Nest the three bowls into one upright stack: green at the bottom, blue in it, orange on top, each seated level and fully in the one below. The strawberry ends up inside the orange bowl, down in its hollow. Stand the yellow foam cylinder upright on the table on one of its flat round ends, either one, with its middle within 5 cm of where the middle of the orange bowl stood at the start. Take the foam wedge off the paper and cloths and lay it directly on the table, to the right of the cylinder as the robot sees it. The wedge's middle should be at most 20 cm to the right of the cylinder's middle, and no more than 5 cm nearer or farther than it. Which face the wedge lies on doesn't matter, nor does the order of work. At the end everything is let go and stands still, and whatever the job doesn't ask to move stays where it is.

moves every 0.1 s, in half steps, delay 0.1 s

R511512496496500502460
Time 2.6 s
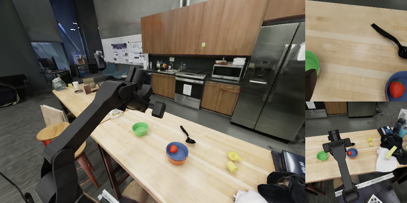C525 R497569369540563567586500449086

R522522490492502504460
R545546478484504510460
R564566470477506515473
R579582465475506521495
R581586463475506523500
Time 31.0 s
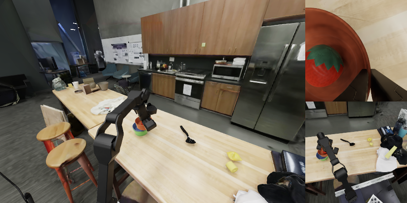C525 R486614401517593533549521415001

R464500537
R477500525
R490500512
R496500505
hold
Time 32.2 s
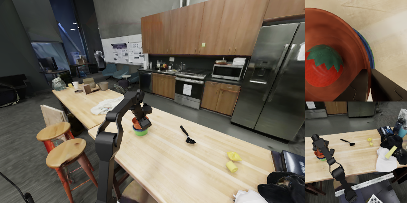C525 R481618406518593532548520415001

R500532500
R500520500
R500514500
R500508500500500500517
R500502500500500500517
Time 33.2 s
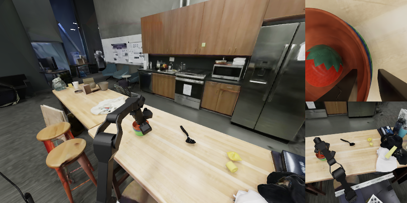C525 R481625405518593533548521415017

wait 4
R498484499
R497466495
R508452484
R519448477500502497500
R557470459502508494540
R589490447505512491540
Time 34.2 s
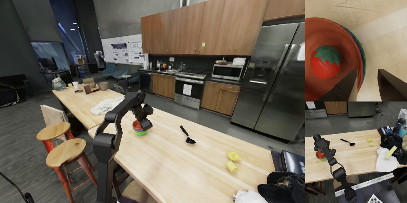C525 R484616402519592533548521415024

R615504437502514488528
R619502436502514488507
R619500433503516487500
R620502431502516486500
R619502433499516486500
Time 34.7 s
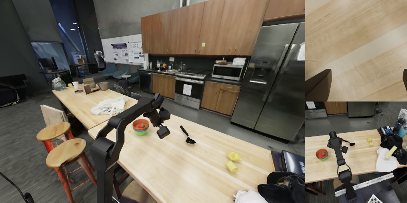C525 R512616386532589533538520410061

R620500431499516486500
R619500430499516486500
R620502431496514486500
R619504433496512486500
R617506431494512485500
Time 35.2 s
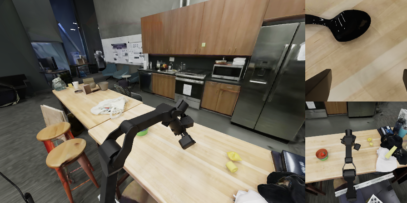C525 R543616369546585527528515405061

R617510431493512486500
R617516431493510486500
R617522431492508485500
R617528431490508487500
R604530438491506489500
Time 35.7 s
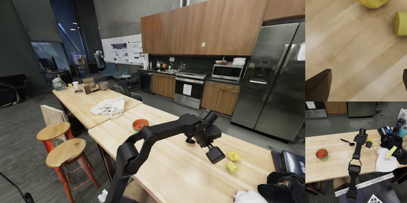C525 R573620352558580518522507403061

R592528444492504491500
R562518463494502492500
R541512477497502495500
R516504493
R505502497
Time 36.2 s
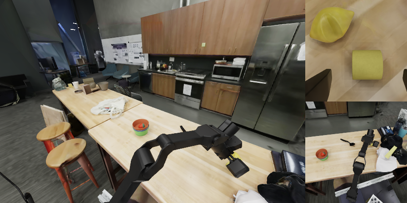C525 R589626342563577513519501402061

hold
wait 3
R507514501
R514524502498498499500
R519538503
R519542503
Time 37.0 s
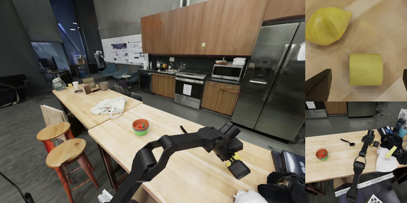C525 R591629342563576513520500402061

R519544503
R519542503
R513534503
R512528502
R507514501501500498469
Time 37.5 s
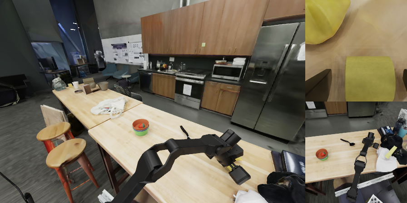C525 R595639342563576513520500402061

R503506500500498500469
R500500500500500500483
R500498500500500500505
hold
hold
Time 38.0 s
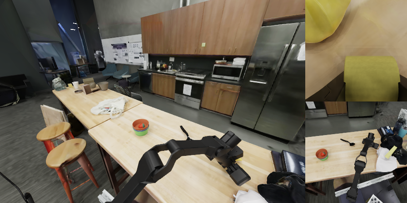C525 R596641342563576513521500402028

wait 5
R496488499
R491478498
R478456498
R469442497
R454448505500496500500
R444464511500494500500
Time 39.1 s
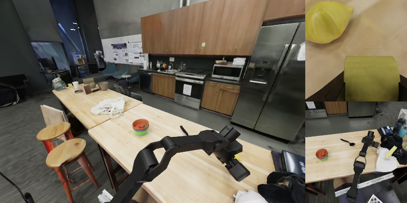C525 R591631342564576514521500402028

R454486511499494502500
R470494508
R486500504
R496502502
hold
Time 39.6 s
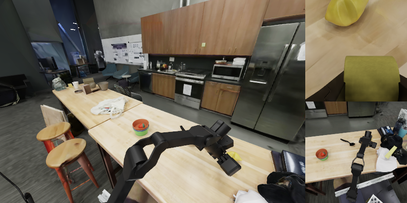C525 R583627345563576516525500403028

hold
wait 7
R483502504500496506500
R470502508499494510500
R434506523495490522500
R404508534493486530500
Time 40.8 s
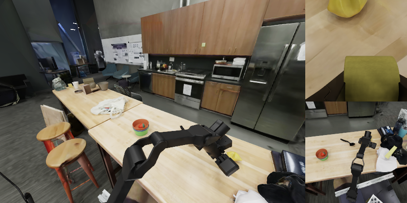C525 R578628345558580516527500404028

R383508540489482535500
R376508542488480537500
R373508542485478540500
R373508540485478540500
R383510537485478534500
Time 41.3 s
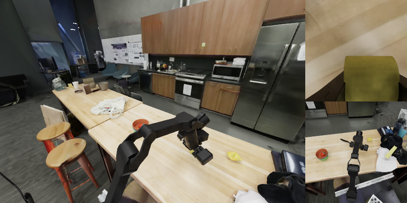C525 R548629355527595514542501409028

R396514533483480530500
R431530523489486519500
R463544513494492510500
R489546504
R496538505
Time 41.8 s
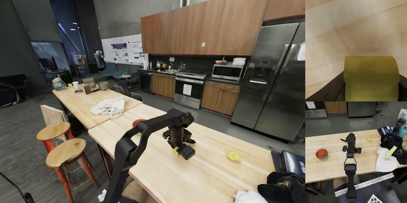C525 R529635360508599506553501415028

R500528503
R502520501
R502510501500500500536
R502504501500500500536
R500500500500500500521
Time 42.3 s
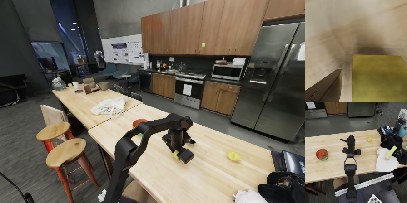C525 R529641361508600506553501415054

hold
hold
hold
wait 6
R500486500
R500474500502502501500
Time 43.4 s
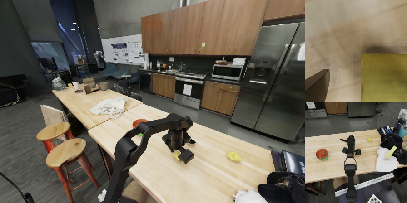C525 R529640361508600506553501415064

R501470498506522505500
R503476497511538509500
R503480497516558516500
R504484495516570521500
R505486494515578526500
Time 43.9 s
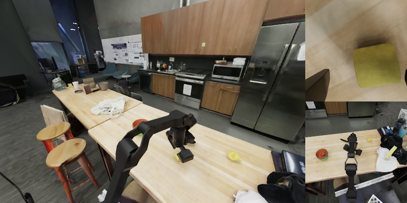C525 R530634360503599511524510403064

R505490494514578527500
R504490495512578529500
R502490494511578530500
R502490494508576530500
R505490494507576532500
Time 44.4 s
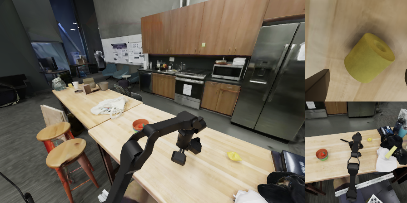C525 R531631359491597522454515413064

R504492495506566531500
R503494497505556528500
R503496497503538518500
R501496498501524511500
R500498500500510506500
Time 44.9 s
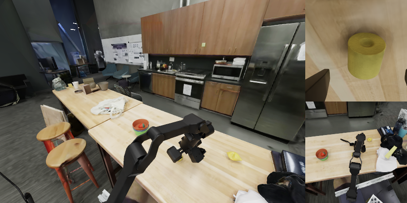C525 R533630358483594530416502446064

hold
hold
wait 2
R500512503
R498524506
R496536507
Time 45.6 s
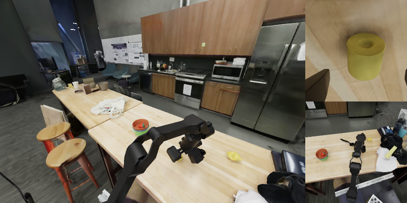C525 R533631358482594530415501448064

R496540507
R498536506
R499528507
R499516504500500500466
R500506500500500500466
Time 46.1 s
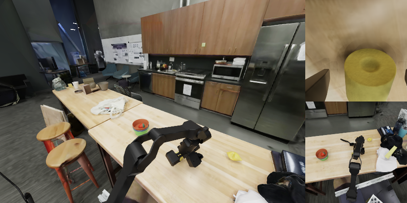C525 R532640360482594530415501448056

R500500500500500500481
hold
hold
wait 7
R500486500
R498474499500498497500
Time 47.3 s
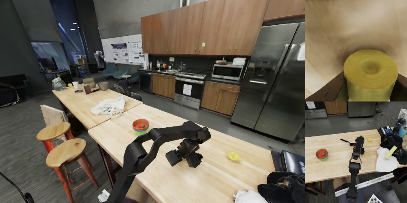C525 R532640360483594530415501448029

R500474500504488485500
R502482501508478472500
R500490503508470465500
R502492501508470462500
R502492501508466457500
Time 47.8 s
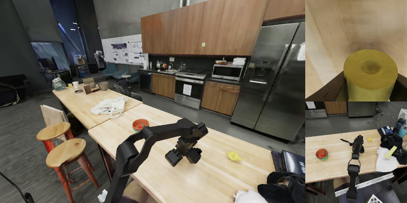C525 R532635360495594534426519436029

R500490503507460448500
R499492504503454437500
R500492506502450429500
R500490506498452425500
R502490504493456424500
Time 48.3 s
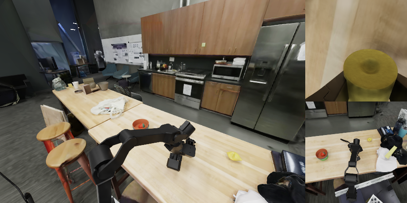C525 R531633361527586543474549417029

R500490503489460420500
R500492503484462419500
R497492503480468418500
R497488503477474415500
R499492502475482424500
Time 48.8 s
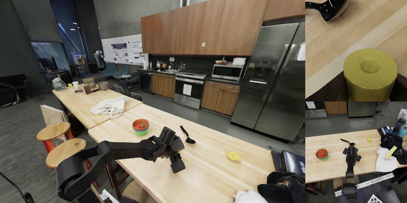C525 R531632362562560550537534413029

R500492500476488433500
R499492502485494453500
R500496500490498471500
R501498498495500488500
hold
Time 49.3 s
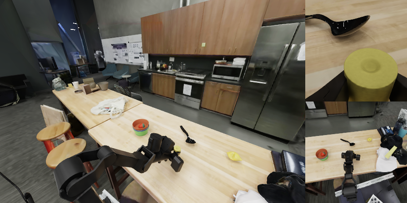C525 R532631363579536550553501415029

hold
hold
hold
R499514502
R500528500
R500536500
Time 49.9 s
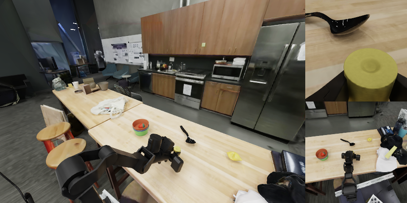C525 R532632363579536550553499415029

R502532501
R500526500
R500520500
R500512500500500500539
R500504500500500500539
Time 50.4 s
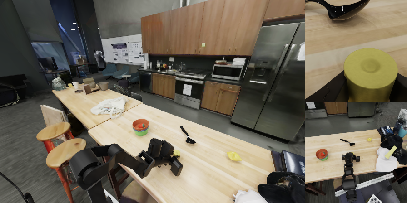C525 R532639363579536550553499415036

R500500500500500500524
hold
hold
hold
hold
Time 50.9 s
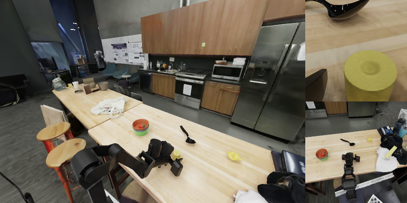C525 R532639363579535550553499415068

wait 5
R491488495
R485476490
R478458479
R476444472499502502500
R506442450497512503494
R535444430496520505494
